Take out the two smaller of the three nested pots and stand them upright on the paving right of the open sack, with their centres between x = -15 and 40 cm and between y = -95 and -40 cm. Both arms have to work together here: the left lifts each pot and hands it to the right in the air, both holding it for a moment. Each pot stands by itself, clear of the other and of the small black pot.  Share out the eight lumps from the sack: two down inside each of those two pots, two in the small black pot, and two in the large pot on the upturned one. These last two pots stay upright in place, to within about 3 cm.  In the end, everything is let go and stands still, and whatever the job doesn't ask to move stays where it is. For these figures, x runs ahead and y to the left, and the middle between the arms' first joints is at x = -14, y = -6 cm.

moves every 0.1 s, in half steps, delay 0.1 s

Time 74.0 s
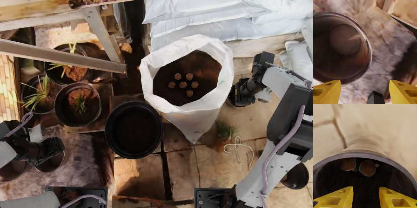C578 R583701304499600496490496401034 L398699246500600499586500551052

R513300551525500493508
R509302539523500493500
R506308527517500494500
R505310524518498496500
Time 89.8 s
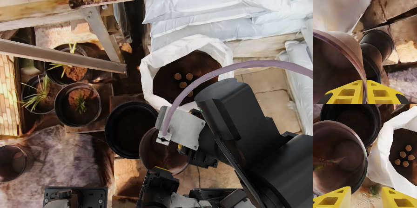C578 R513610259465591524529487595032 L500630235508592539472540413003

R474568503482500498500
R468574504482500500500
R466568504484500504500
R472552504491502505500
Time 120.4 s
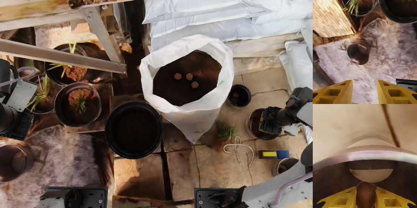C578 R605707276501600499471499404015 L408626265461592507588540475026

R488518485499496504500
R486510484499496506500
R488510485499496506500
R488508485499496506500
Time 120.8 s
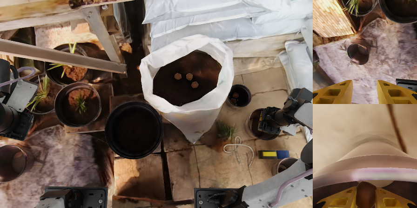C578 R605708276501600499471499404015 L408626265461592507588540475026

R488508485499496504500
R490506487
R493504493
hold
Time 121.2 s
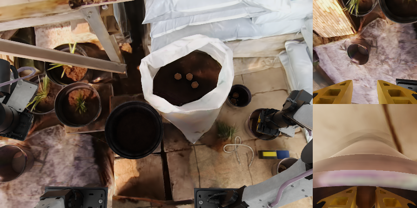C578 R604709274499600498472498404015 L408626265461592507588540475026

hold
hold
hold
R505486505502500500514
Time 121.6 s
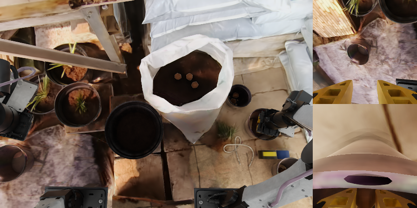C578 R604709274499600498473498404015 L408626265461592507588540475026

R507474509504500497513
R515436520509500495508
R522400529513500490500
R530358540518500485515
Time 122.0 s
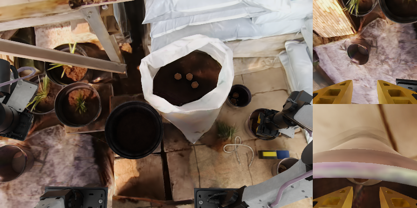C578 R603705273498600497473496404027 L408626265461592507588540475026

R537336548520500485514
R528320547518498485507
R522312544518496485500
R485314540516478486500
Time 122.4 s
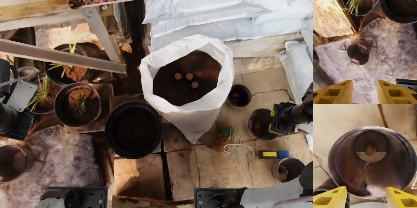C578 R605684276500600500473500404041 L408626265461592507588540475026

R453320539514462486500
R412334540512440484500
R395346542512426482500
R387354545513416478500
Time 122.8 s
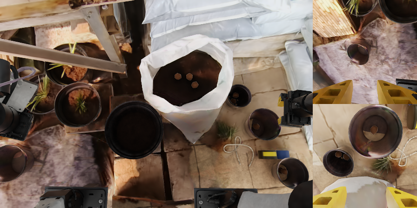C578 R595659279502600503493503400041 L408626265461592507588540475026

R389356547515414476500
R391356547517414474500
R391356545519414473500
R386366539519408473500
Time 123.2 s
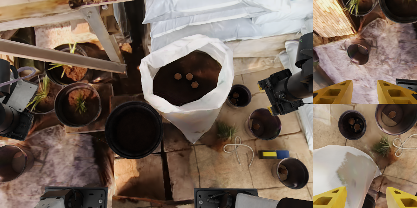C578 R572636287507599509545505411041 L408626265461592507588540475026

R381378532517404474500
R380424524506396471500
R384468521496390466500
R395530516485382460500
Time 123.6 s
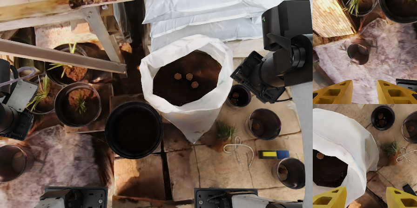C578 R552623291509598519582503442041 L408626265461592507588540475026

R405564513482378456500
R414586523488376455500
R420602533492378453500
R446614535494398458500
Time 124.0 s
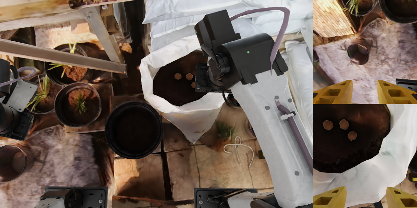C578 R532636296515596523598483509041 L408626265461592507588540475026

R469620528495418462500
R497612521498448472500
R512602517502470482500
R514580516503486490500
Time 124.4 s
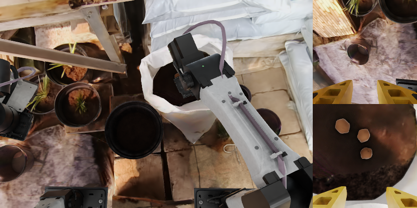C578 R528655301518594529588472539041 L408626265461592507588540475026

R513564519505492493500
R517552518503496496500
R520548512501498496500
R517542508
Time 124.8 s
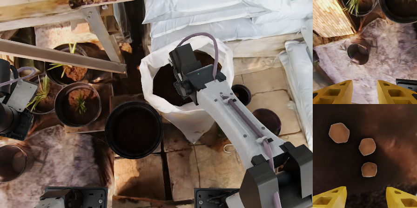C578 R529667305517593533585469542041 L408626265461592507588540475026

R515538506502500498500
R513536504
R514536502
R512534502
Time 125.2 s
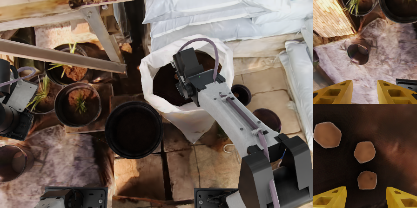C578 R531673306517592535585469541041 L408626265461592507588540475026

R511532505
R503520508500500500495
R499508508502500502495
R498506502502500500492
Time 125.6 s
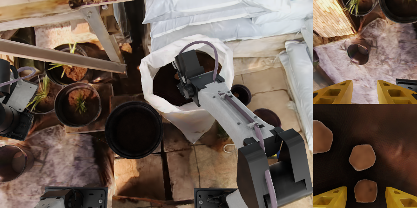C578 R532676307517592535585468541039 L408626265461592507588540475026

R500506500500500500495
R500504498
R500504498
hold
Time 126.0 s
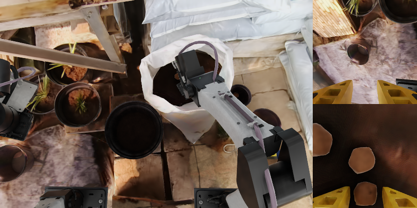C578 R532676308517592536585468541033 L408626265461592507588540475026

R500504498
R500504498
R500504498
hold
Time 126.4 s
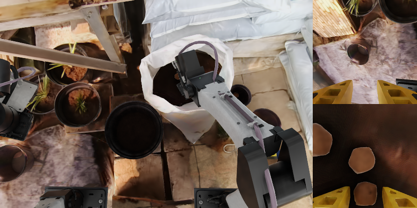C578 R532676308517592536585468541033 L408626265461592507588540475026

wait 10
R500502500500500500478
R500500500500500500478
R494482503502500502490
R489466508504500503500
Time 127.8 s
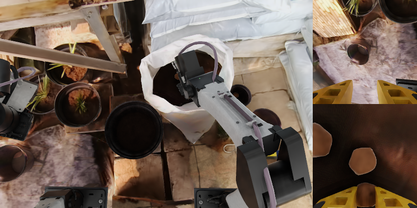C578 R532677308517592536585468541016 L408626265461592507588540475026

R474424514511500505500
R461382523517500508500
R446328531524502513506
R437282539532502516500
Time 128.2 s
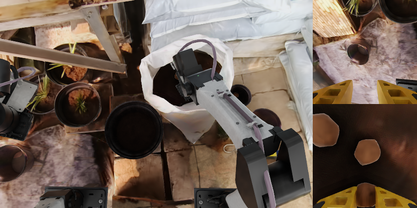C578 R530671306518594530584469544016 L408626265461592507588540475026

R467268527532510516500
R501278506526518515500
R554304483518530516500
R587318474514538516500
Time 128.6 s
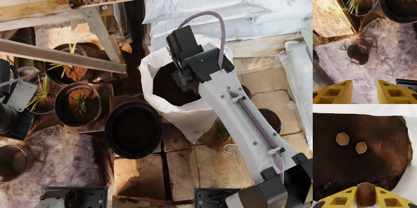C578 R528644305517593531587470540016 L408626265461592507588540475026

R620334464511546519500
R629346455509546521500
R630396432499544520500
R628438416493540521500
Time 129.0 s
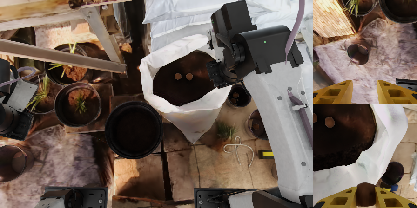C578 R551628296520596519596477518016 L408626265461592507588540475026

R617498410486536520500
R609540407483530520500
R599572422486524520500
R594580445495522521500
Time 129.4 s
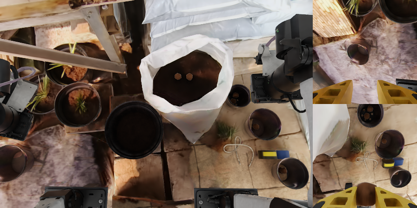C578 R574637282513599499599487497016 L408626265461592507588540475026

R592578460500518518500
R593576468502518516500
R591584472502516516500
R589600472498516516500
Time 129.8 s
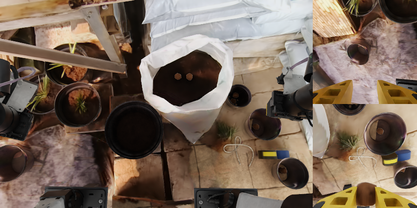C578 R591654275504600495598495481016 L408626265461592507588540475026

R567616471496512517500
R547624474494510515500
R520624483498504512500
R509622493501500508500
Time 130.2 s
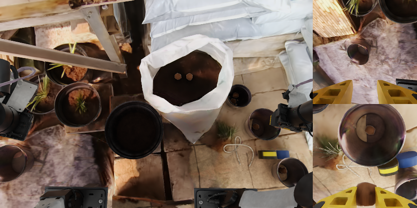C578 R601679270496599490596501472016 L408626265461592507588540475026

R505600507506498501500
R510580517510498499500
R513556520512500496500
R513544520510500497500
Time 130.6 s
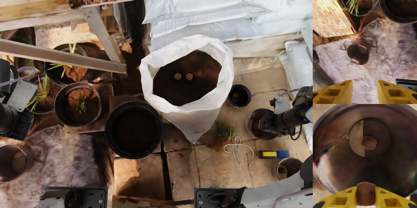C578 R602696270496600492596501472016 L408626265461592507588540475026

R508538515508500499500
R508536513506500499500
R510530517508498497500
R515524522511498494500
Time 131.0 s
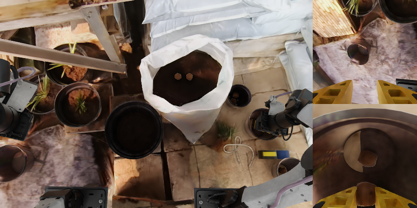C578 R603706271497600494596501472016 L408626265461592507588540475026

R513508520510500497500
R508496515506500499500
R508488515506500499500
R510486517508500499500
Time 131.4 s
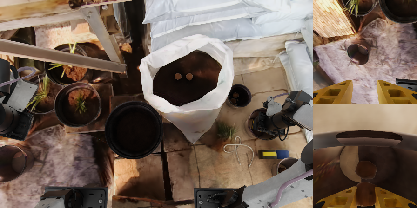C578 R603709272498600495596500472016 L408626265461592507588540475026

R510486515508500499500
R510486515506500499500
R510486515506500497500
R510486515506498497500
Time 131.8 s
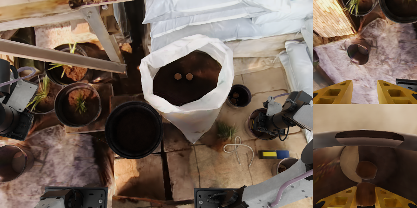C578 R603709272498600496596501472016 L408626265461592507588540475026

R510486515506498497500
R510486515506500497500
R510486513
R507488509
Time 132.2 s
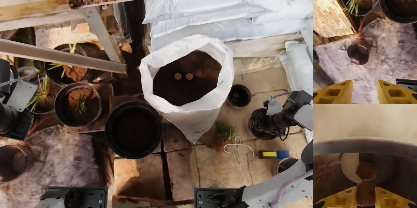C578 R604709273498600497596501473016 L408626265461592507588540475026

R505490505
R505492505
R503496504
hold
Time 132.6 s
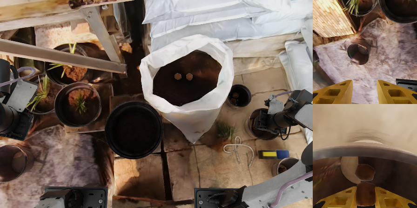C578 R604707274499600498596501473016 L408626265461592507588540475026

hold
hold
R503486504502500498514
R507472509503500496513
R513438519507500493507
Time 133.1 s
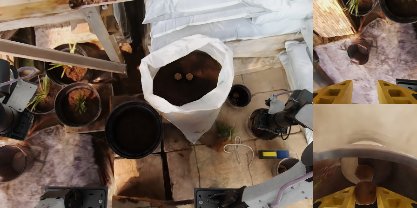C578 R605706274500600500596500473028 L408626265461592507588540475026

R517410524509500493500
R518380526511500490514
R518364526511500490514
R507350521509502493507
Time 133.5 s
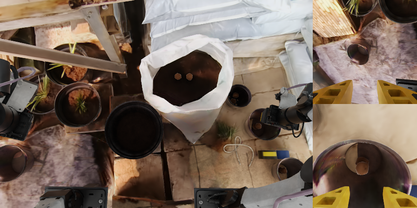C578 R607687277503600504596498473041 L408626265461592507588540475026

R501344520509502493500
R464348519509510495500
R434354521510518497500
R397368528512524496500
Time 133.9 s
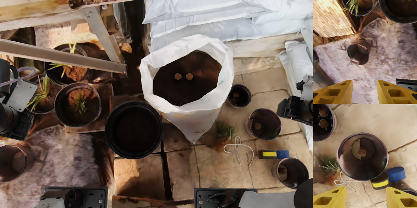C578 R603659279505600507595497470041 L408626265461592507588540475026

R384378536514532496500
R380384542518540496500
R383386548521546493500
R385388549523550491500
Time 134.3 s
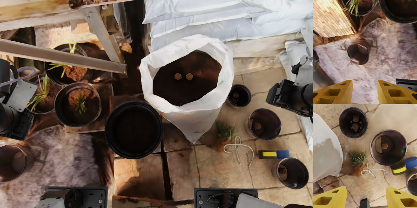C578 R581637285507598516592499461041 L408626265461592507588540475026

R383390548523552491500
R378416542519558491500
R372444539517560492500
R373508535511564490500
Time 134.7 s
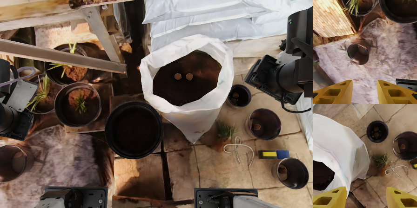C578 R560619291513596527585503448041 L408626265461592507588540475026

R377550532510564487500
R388580539516564484500
R394592552526562482500
R419608555528556482500
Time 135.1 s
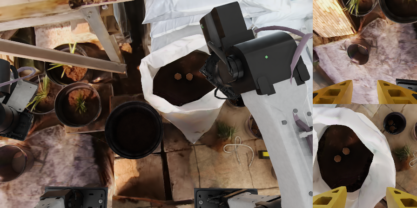C578 R533624297522592533570508429041 L408626265461592507588540475026

R438618551526548480500
R484638534515538476500
R517656520504526471500
R530656514501518474500
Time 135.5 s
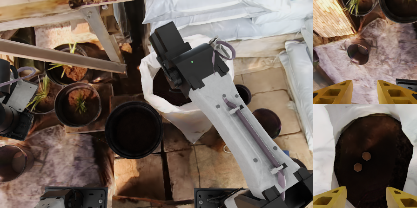C578 R524642305532586539557516419041 L408626265461592507588540475026

R524646517499510480500
R519618520500506486500
R519598522500506488500
R522588517498504486500
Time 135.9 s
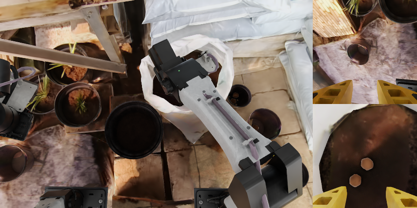C578 R524658310533584543554520419041 L408626265461592507588540475026

R526588511494504487500
R527586505492502485500
R527582503490500485500
R524578501490500485500
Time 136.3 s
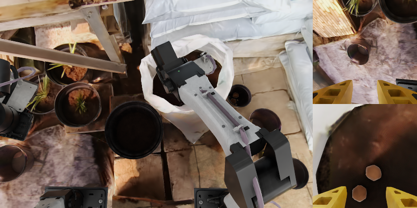C578 R525665314533583545553523418041 L408626265461592507588540475026

R524578499490500485500
R524576497490500485500
R524576495488500485500
R519562493490500487500
